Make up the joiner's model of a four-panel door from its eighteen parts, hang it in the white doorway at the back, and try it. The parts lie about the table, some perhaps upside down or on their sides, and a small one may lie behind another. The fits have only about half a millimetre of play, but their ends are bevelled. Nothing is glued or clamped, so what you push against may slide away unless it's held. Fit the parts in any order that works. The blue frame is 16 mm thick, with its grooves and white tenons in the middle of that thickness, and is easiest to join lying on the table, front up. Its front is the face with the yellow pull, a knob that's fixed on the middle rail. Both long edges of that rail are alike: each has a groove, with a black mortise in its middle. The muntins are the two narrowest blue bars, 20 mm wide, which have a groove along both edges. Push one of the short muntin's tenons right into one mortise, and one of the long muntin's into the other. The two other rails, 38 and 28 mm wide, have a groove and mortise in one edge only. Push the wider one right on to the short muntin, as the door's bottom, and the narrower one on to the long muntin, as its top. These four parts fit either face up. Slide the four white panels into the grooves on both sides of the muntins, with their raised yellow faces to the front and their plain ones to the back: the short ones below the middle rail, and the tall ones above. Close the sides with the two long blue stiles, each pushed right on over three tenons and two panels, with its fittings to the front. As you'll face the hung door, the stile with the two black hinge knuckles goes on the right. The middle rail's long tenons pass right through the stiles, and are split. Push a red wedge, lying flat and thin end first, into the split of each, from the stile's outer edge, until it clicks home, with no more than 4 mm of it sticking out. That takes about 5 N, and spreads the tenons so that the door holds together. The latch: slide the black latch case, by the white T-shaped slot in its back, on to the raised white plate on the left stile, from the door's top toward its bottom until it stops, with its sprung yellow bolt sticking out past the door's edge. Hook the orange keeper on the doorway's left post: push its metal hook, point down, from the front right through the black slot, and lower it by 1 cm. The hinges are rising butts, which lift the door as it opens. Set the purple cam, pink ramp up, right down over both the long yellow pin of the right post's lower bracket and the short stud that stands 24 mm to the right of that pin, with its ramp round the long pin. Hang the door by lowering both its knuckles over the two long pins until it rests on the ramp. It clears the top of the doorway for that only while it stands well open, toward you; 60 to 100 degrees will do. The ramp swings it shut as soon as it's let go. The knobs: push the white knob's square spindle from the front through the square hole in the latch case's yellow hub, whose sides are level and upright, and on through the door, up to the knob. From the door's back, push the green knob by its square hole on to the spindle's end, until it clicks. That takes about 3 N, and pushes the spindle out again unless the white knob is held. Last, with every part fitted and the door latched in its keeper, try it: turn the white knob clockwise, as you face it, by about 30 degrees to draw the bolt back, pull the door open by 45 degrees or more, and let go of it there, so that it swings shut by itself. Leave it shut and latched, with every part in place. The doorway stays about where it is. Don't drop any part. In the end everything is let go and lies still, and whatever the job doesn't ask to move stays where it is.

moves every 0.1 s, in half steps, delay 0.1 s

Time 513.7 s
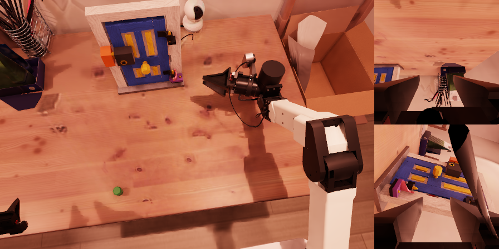C566 R514656355402503520491404472039 L394647264488563576401500484056

R556522525537518485500
R556522525538518482500
R557520522537518480500
R556522520536518479500
R557524518535516477500
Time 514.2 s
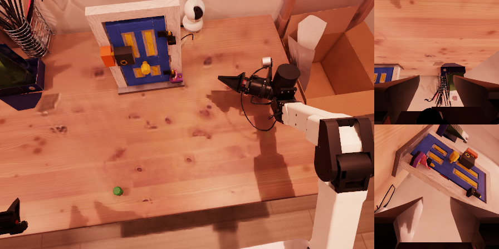C566 R527660360407508535474418449039 L394647264488563576401500484056

R556524516535516477500
R557526513534516475500
R558526512533516473500
R560524511534514471500
R559526509533512472500
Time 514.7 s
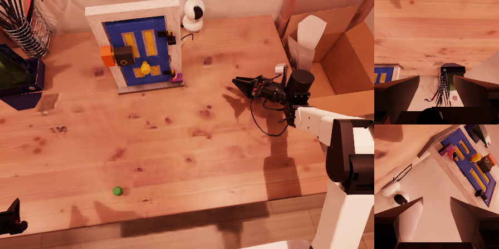C566 R541665363413514548454440435039 L394647264488563576401500484056

R559528505532512470500
R558528503529512469500
R560526502528512467500
R557526501528510467500
R538520500517506477500
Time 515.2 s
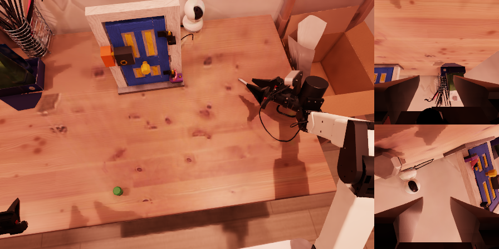C566 R555671363422521559438469428039 L394647264488563576401500484056

R530518500514504479500
R529518499512504480500
R531520499511506483500
R527518499510504485500
R516510501506504490500
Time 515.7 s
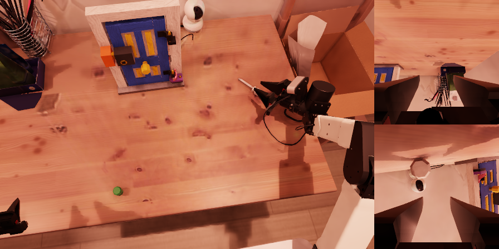C566 R562674362427525564432487428039 L394647264488563576401500484056

R510512502504502491500
R509516500503502492500
R512518501503502492500
R513520500503502492500
R512522501503502492500
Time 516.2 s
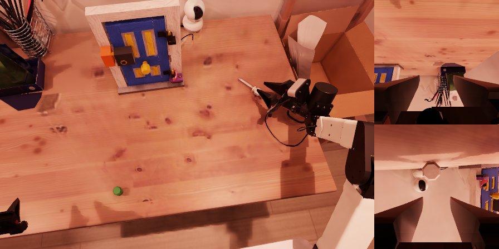C566 R564675363429526566431495428039 L394647264488563576401500484056

R509522500502502495500
R506518499
R504512500
R503510501
R503510501
